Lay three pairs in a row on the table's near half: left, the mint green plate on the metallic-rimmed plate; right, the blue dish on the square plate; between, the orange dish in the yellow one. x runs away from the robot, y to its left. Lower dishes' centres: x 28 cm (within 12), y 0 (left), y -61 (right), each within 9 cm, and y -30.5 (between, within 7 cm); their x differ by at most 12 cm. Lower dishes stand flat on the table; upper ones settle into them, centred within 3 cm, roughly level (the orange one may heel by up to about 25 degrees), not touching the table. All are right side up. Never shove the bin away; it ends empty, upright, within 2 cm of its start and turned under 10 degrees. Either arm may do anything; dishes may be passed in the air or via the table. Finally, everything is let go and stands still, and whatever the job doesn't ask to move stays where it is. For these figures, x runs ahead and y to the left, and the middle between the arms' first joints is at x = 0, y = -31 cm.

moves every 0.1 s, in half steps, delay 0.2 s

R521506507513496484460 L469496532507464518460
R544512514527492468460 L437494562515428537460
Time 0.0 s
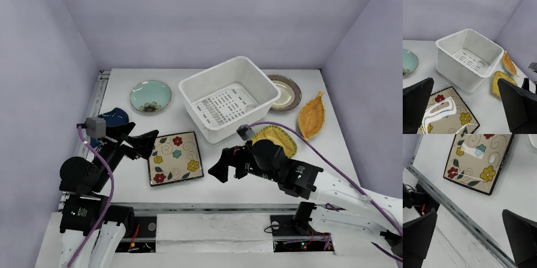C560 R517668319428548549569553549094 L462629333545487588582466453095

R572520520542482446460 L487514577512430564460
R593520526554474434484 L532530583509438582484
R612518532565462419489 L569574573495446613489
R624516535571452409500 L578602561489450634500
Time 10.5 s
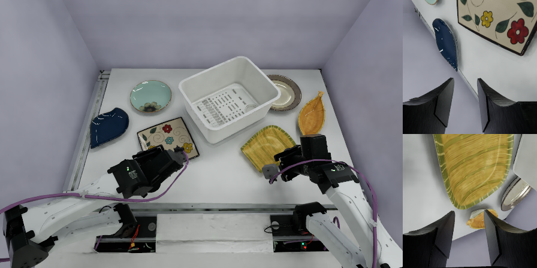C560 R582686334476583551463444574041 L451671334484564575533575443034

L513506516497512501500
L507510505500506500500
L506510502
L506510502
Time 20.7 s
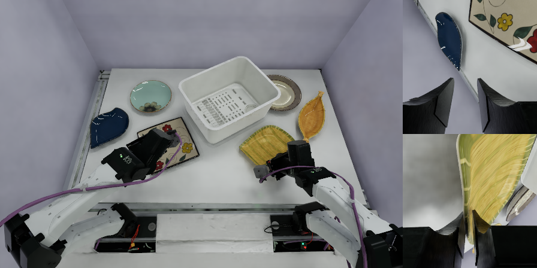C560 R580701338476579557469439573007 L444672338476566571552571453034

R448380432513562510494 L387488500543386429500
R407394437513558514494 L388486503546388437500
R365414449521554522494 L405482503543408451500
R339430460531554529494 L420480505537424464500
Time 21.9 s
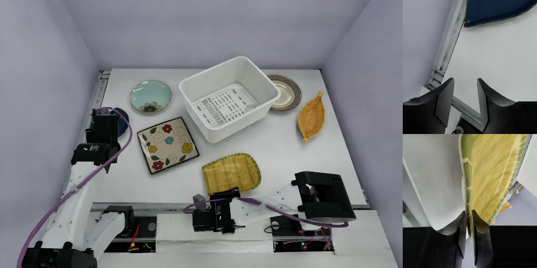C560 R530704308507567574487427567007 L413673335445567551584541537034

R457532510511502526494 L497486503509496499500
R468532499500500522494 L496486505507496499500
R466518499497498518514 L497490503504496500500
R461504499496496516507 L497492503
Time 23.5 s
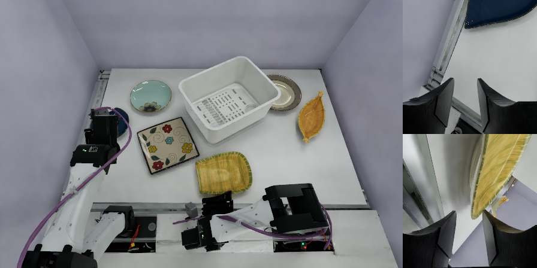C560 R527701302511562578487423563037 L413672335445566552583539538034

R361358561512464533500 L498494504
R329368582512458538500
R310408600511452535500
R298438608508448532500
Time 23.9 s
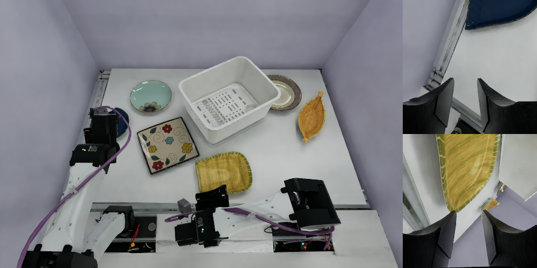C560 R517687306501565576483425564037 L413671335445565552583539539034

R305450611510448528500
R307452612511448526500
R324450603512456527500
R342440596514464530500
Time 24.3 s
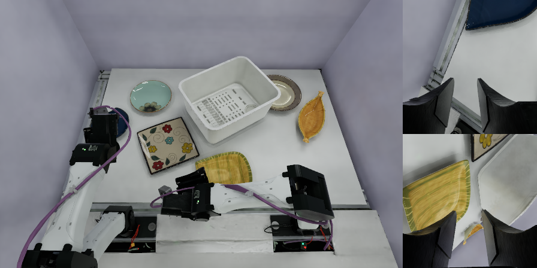C560 R498687321485567572472427562037 L413671335445565552583539540034

R374432572515476532500
R401430554515486532500
R431430534516494529500
R449430524517500527500
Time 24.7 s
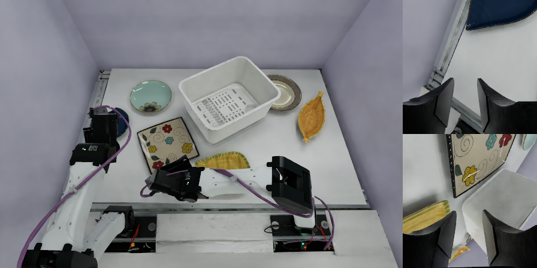C560 R486689331476569569464428560037 L413671335444565552583539540034

R456440521517502527500
R456450521516502529500
R456450521516502529500
R458450521516502529500
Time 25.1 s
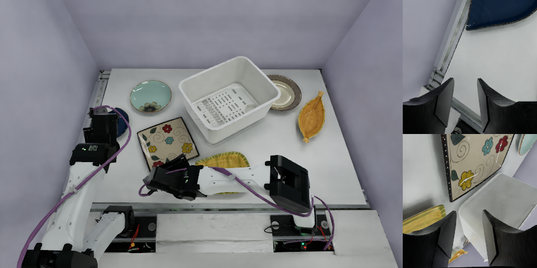C560 R485689332476569568464428559037 L413671335444565552583539540034

R461450520517502527500
R463452521516502524500
R464452519516502524500
R464450519516502524500
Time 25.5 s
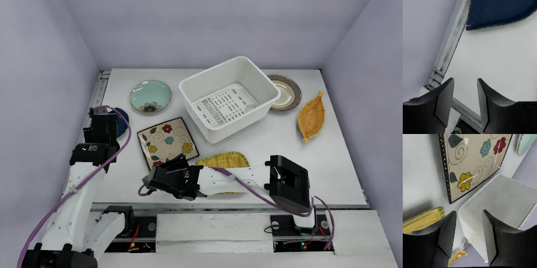C560 R484689332474568569465427559037 L413671335444565552583539540034

R464450519516502524500
R464450519516502524500
R463450521516502524500
R464450519516502524500
R465452520516504524500
R468454519514504523500
R470454520514504523500
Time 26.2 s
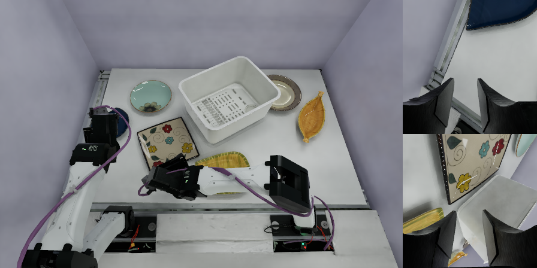C560 R483688332473568569465427558037 L413671335444565552583539540034

R470454520514504523500
R469454517515504521500
R469454517515504521500
R471456518515504521500
R472454519515504521500
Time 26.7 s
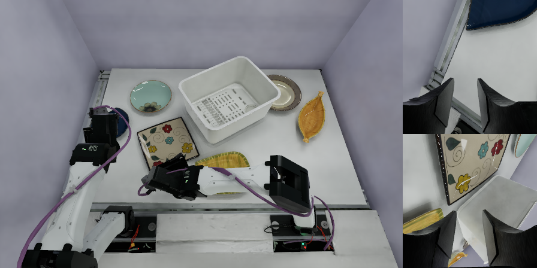C560 R483688332473567569465426558037 L413671335444565551583539540034

R472454519515504521500
R471456518515504521500
R472456519515504521500
R472456519515504521500
R472456519515504521500
R472456519513504521500
R473456517513504521500
R473456517513504521500
R500500500500500500500
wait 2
R488490503503500508500
R482482507503500512500
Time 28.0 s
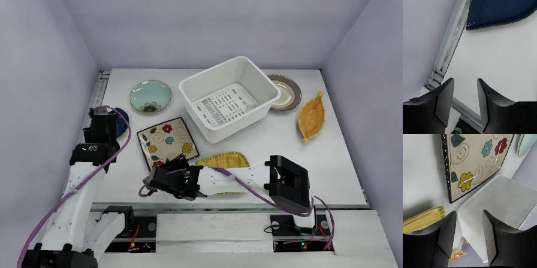C560 R485690331476570568461429559037 L413671335444565551583539540034

R480480507505502513500
R480480507505502513500
R480480507505500513500
R481480509505502513500
R481480509505502513500
R480480507505502513500
R480480507505502513500
R480480507505502513500
R479480508505502513500
R481480509505502513500
R481480509505502513500
R479480508505502513500
R480480507505502513500
R480480507505502515500
R480478507505502515500
R481478509505502515500
R480478507505502515500
R480478507505502515500
R480478507505500515500
R480478507505502515500
R480478507505502515500
R480478507505502513500
R480478507505502513500
R482478507505502513500
R482478507505502513500
R443468511503488538500
R404458511501476564500
R394464514501464579500
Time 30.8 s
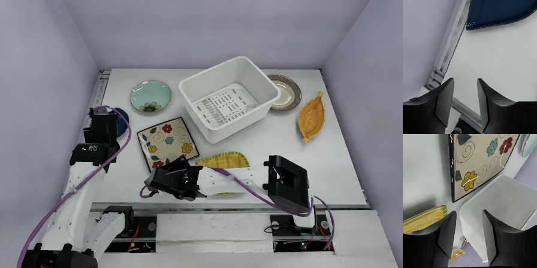C560 R485691331475570567461429559037 L413671335444565551583539540034

R397454517505458591500
R430476522506466578500
R451498523507472566500
R457502514508482549500
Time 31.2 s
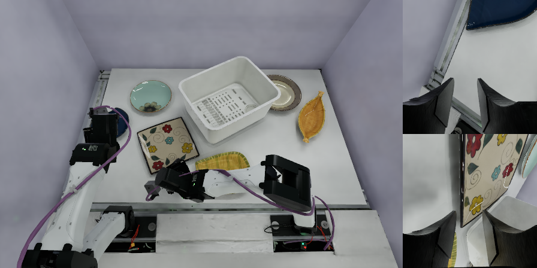C560 R480702332452566558468425558037 L413671335444565551583539540034

R459506509506486537500
R445486516509490530500
R449486524506492522500
R460490533503494512500
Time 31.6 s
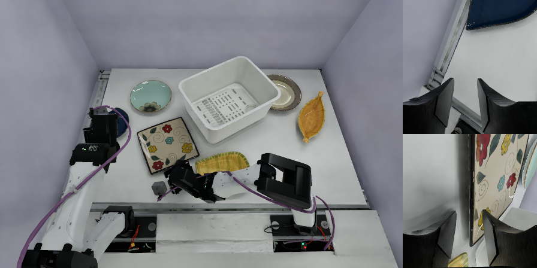C560 R477706333440557556475420555037 L413671335444565551583539540034

R468496539499496506500
R474496535499498506500
R480496526499500506500
R493492510500502504463
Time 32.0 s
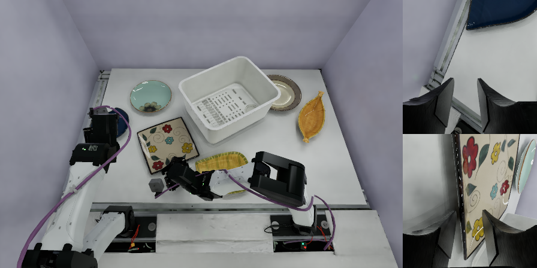C560 R474706338438555556477419554036 L413671335444565551583539540034

R504488500501504503463
R500478500502504505476
R495466502502504510487
R493468506502504512487
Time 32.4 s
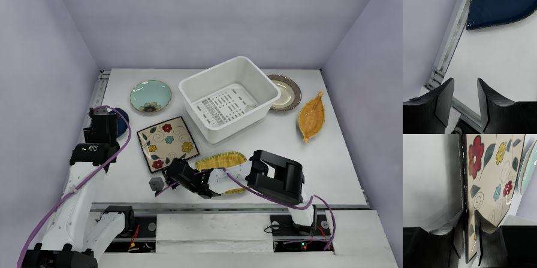C560 R474708338439557555475420554014 L413671335444565551583539540034

R492470509502504512487
R491470507502504512490
R491470507502504512490
R490470504502504512490
R491470507502504512490
R491470505502504512490
R491470507502504512490
R491470507502504512490
R491470507502504512490
R489470506502504512490
R490470504502504512490
R490470504502504512490
R491470507502504512490
R491470507502504512490
R475424513513492521490
R460378518523480527490
R445292527542468544490
R431208536559458560490
R428154537568452570488
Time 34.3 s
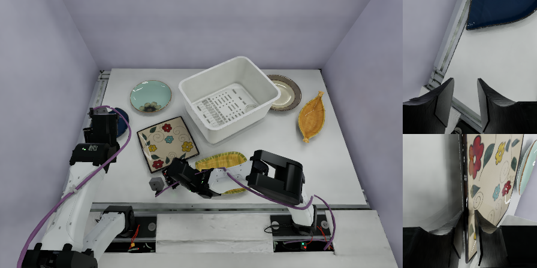C560 R474706339437555555473419551013 L413671335444565551583539540034

R430112538577452580488
R469118552569476573489
R506120572564500564490
R587118587555550556490
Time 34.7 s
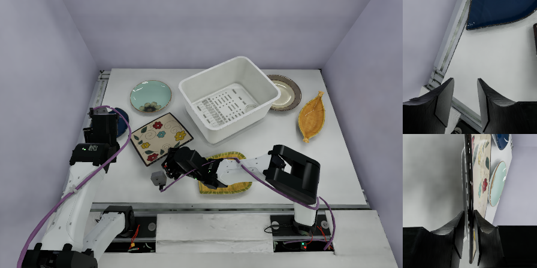C560 R470688342423546544470412538012 L413671335444565551583539540034

R659122596545590547490
R729156569534628538490
R776196541523652534490
R815258521521672528490
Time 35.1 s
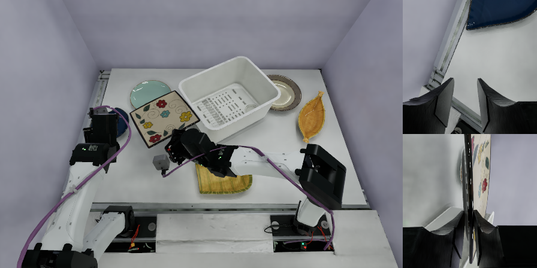C560 R482661350432541561477410536012 L413671335444565551583539540034

R841314506517684520490
R848348493523684523490
R847364476532676522490
R810382460549644518490
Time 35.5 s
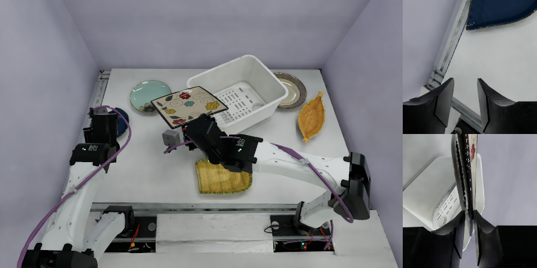C560 R512645351479546586497412547012 L413671335444565551583539540034

R761406452561608511490
R702438438566568502490
R660454431569540497490
R617482434567518496490
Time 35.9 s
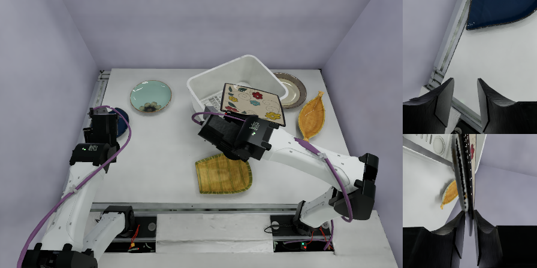C560 R550643345531544585522410538012 L413671335444565551583539540034

R583502444565506495490
R555544458552504496490
R534576471538504499490
R537586485525514502490
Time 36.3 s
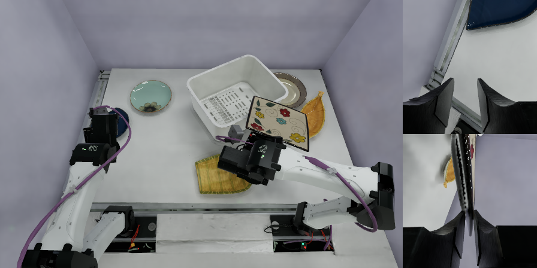C560 R565655332538535585524407527011 L413671335444565551583539540034

R541594496516520504490
R518590494507516509492
R498598488498512514492
R481608483483506519492
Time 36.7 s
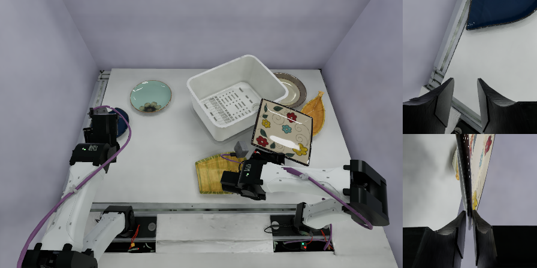C560 R571672328546532583528406520008 L413671335444565551583539540034

R474618480472504525492
R466614477464500539492
R457610478457496549492
R459594485461494551493
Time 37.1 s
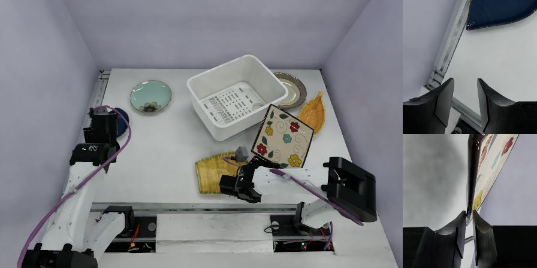C560 R569690325546546576543414526008 L413671335444565551583539540034

R456574496471496557493
R458564497478502558492
R459562494479504554491
R467544497487504542491
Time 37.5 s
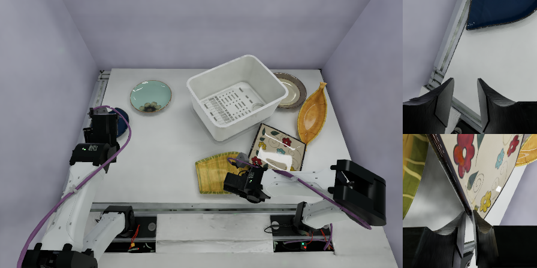C560 R569703321536567565555428543009 L413671335444565551583539540034

R470532498492504534492
R477522499492502525514
R486510503494500515516
R503494508497500507532
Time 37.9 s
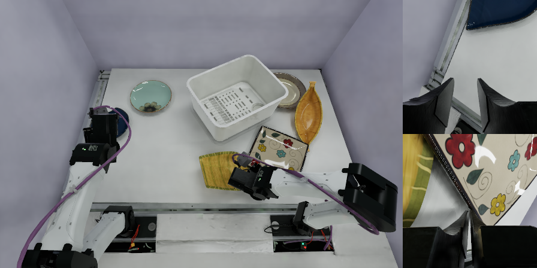C560 R568708320529575560563438546002 L413671335444565551583539540034

R514488508498500504515
R509468510506504502529
R499454508512506503518
R487446501512504498513
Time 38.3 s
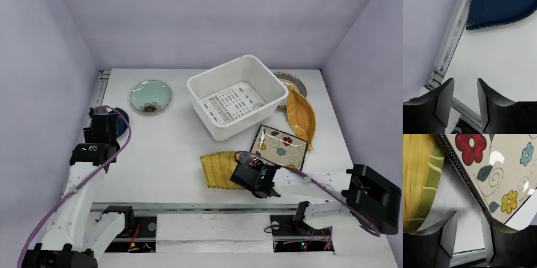C560 R569707321527577558567442546038 L413671335444565551583539540034

R474440500512504497500
R491422507519510497500
R517410516523518492500
R564390534531534494500
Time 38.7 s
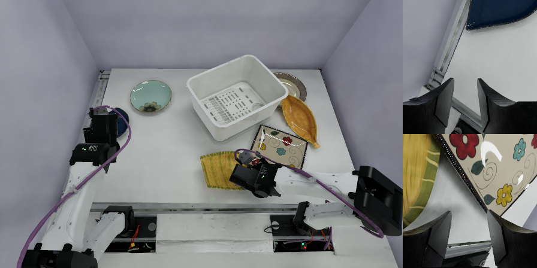C560 R566701319528576558568441545051 L413671335444565551583539540034

R595372547537546494500
R623356568543558505500
R635350577547562511500
R635362587553562524500
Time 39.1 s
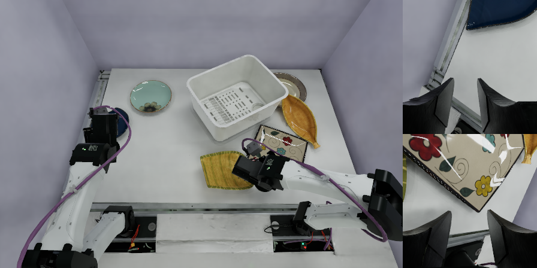C560 R576688323540571558575438522051 L413671335444565551583539540034

R625372594555560534500
R621416578548554529500
R612452563541548526500
R582478543526530515500
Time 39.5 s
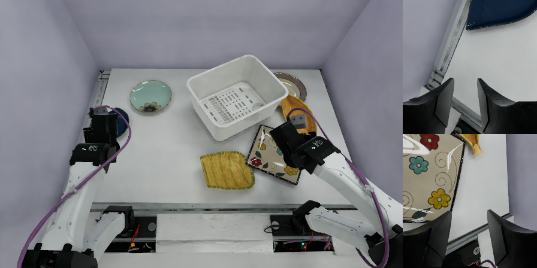C560 R600672333554565553583451475051 L413671335444565551583539540034

R555486534518518510500
R524490525512506503500
R509492519512500498500
R504492517510498498500
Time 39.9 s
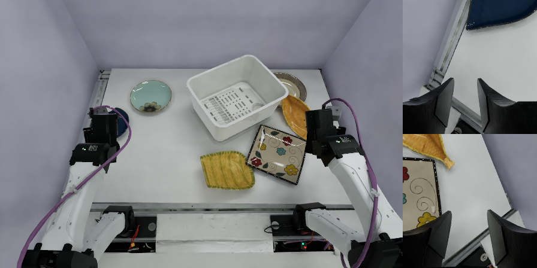C560 R611670336559565548580460456051 L413671335444565551583539540034

R502492516508498497500
R502488516510498498500
R502486516510498496500
R502486516510498496500
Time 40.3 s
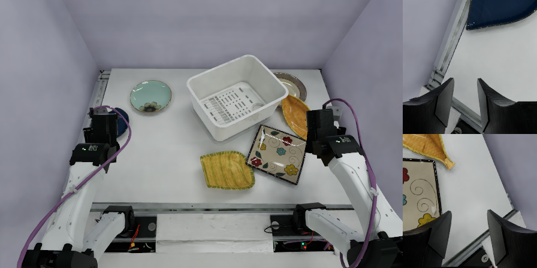C560 R611671336559565548580460456051 L413671335444565551583539540034

R502486516510498498500
R505486515510500498500
R505486515510500498500
R502486516510498498500
R502486516510498498500
R502486516510498498500
R502486516510498496500
R502486516510498498500
R503486514508498497500
R504488510506500496500
R502488510506500496500
R502488510506500496500
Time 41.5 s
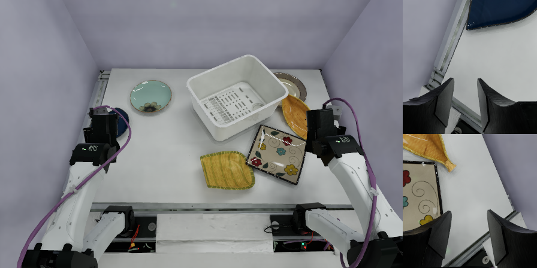C560 R611671337559564549580460456051 L413671335444565551583539540034

R502488510506500496500
R505488509506500496500
R505488509506500496500
R505488509506500496500
R503490508506500496500
R504490506506500496500
R504490506505500498500
R506490507
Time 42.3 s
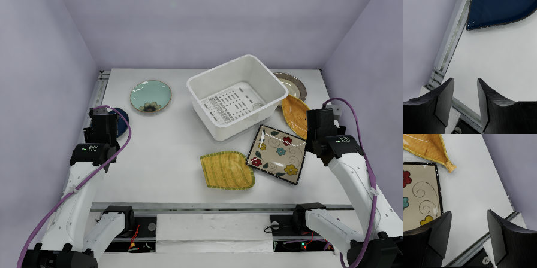C560 R611671337559564549580460456051 L413671335444565551583539540034

R504490506
R504490506
R504490506
R504490506
R504490506
R504490506
R502492505
R503492503
R501496503
hold
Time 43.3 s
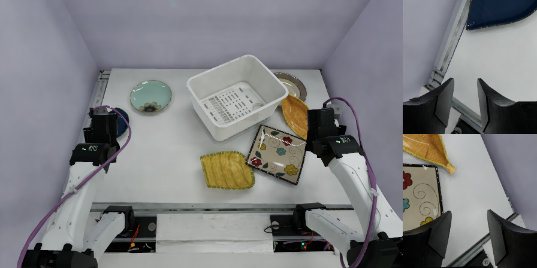C560 R611670338559563550580461455051 L413671335444565551583539540034

hold
hold
L529510499506506485514
L557522498512512471514
L601528488521522450510
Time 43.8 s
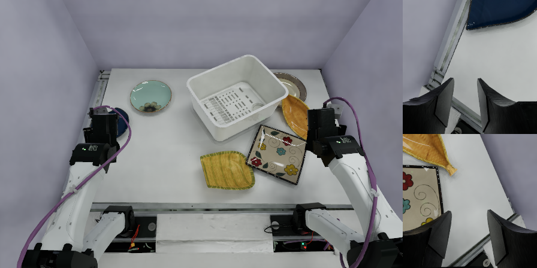C560 R611670338559563551580461455051 L413671335445565552583539540038

L633534474527530436500
L670532463526540413500
L694528458521546398500
L713516460510552385500
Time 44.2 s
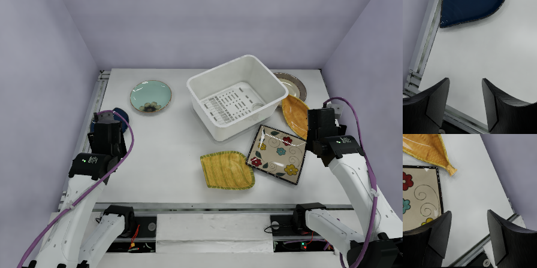C560 R611670338559563551580461455051 L429673333470567568595512530048

L725508461500556378500
L725512461474554382500
L721508461459554387500
L710496465444552402500
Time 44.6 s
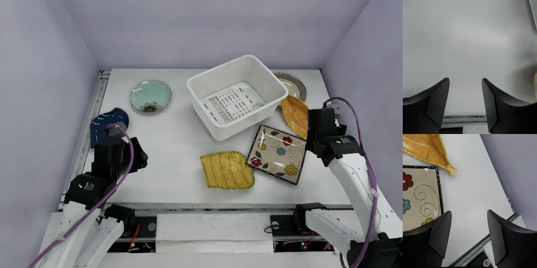C560 R612670338559563551580461455051 L457675327522566572592461507048

L696492468436550416500
L673494467435546438500
L652490469438540452500
L616478482457530464500
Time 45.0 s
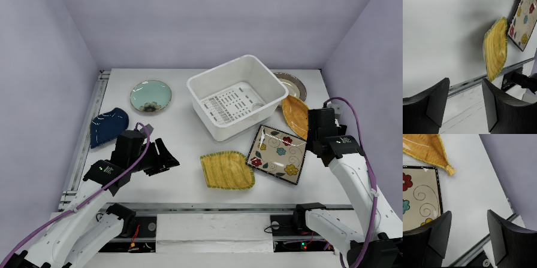C560 R612670338559563551580460455051 L484681322561570538574433507048

L588472492472522473500
L547478496488512482500
L521486496496506490500
L508486497499502491500
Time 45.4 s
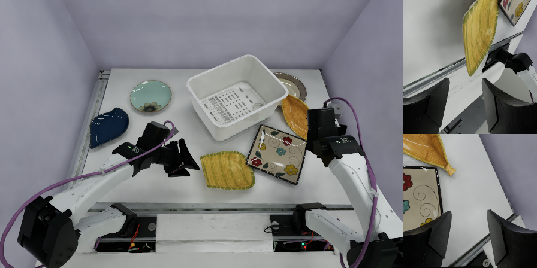C560 R612670338559563551580460455051 L497682320570570515569429514048

L508486497499502491500
L508486497501502492500
L509486495501504492500
L509486495501504492500
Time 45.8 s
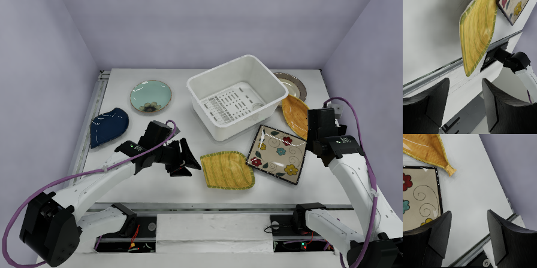C560 R612670338559563551580460455051 L498682320570570515569429515048

L508486497501504492500
L508486497501504492500
L508486497501504492500
L509486495501504492500
L509486495501504492500
L508486497501502494500
L508488497501502494500
L506488496501502494500
L506488496501502494500
L506488496501504494500
L506488496501504494500
L518500510505498493500
L527510522508494492500
L544530525508494491500
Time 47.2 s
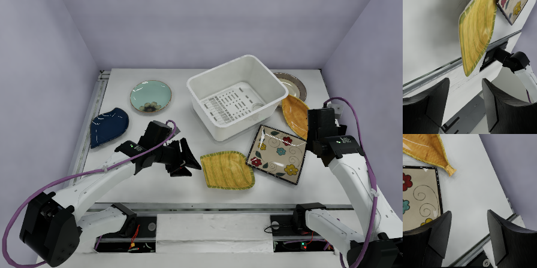C560 R612670338559563551580460455051 L498682320570570515568428515048

L549554523507494494500
L547572511501494498500
L547572507500496500500
L534562501500496500500
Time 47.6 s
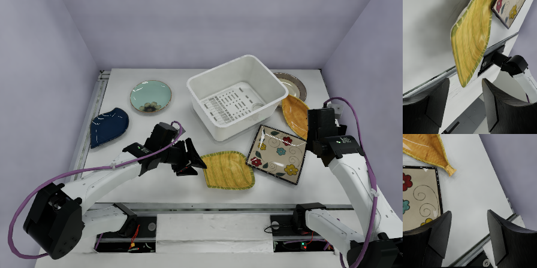C560 R612670338559563551580460455051 L504688322572568516567427514048

L523554497497498501500
L513526499501500498460
L509502504502500496460
L506494502502500494465
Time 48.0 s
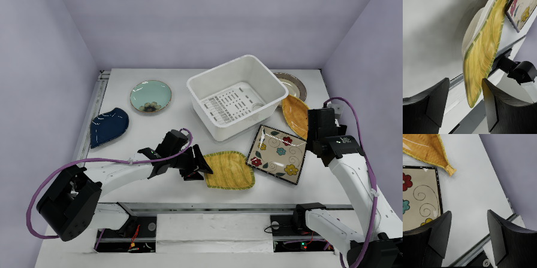C560 R612670338559563551580460455051 L509696321571569514568428515036

L502496501501500498491
L497502497500500500492
L490510493498500504494
L478514484496502505494
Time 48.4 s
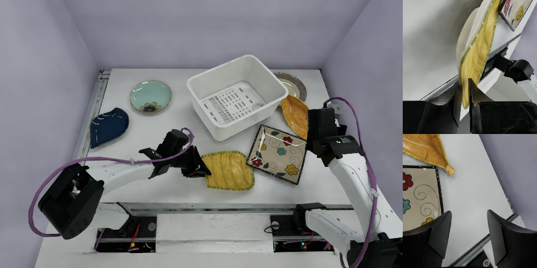C560 R612670338559563551580460455051 L510694322574566515565425514007

L469516476493506506494
L459518469493508506494
L445524466492508508495
L436530466492506508500
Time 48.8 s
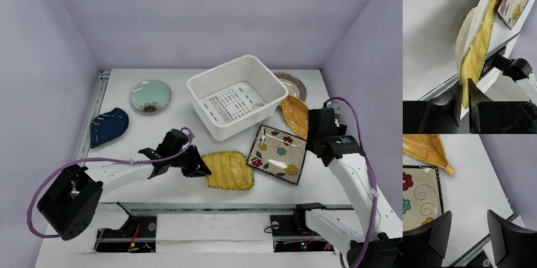C560 R612670338559563551580460455051 L510692322576564515563423512005

L434530470495506507500
L441534479503506499500
L446534488508506491497
L450550490510506487497
